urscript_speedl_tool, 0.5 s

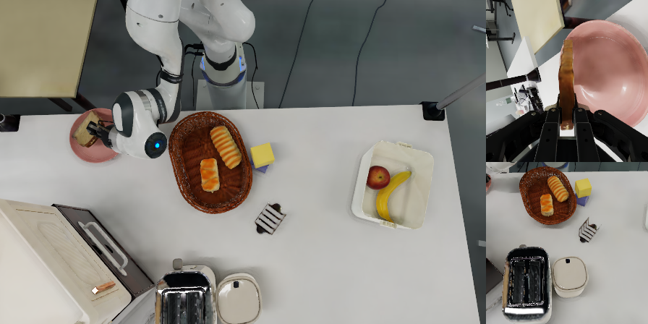R -479 1049 318, -74 61 28, 55 79 -27, 15. Camera 1150, 0 98 21, 100 0 0

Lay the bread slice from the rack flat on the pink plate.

speedl(in_tool([-0.002, 0.002, 0.001, 0.00, 0.00, 0.00]), a=5)
rq_move(242)
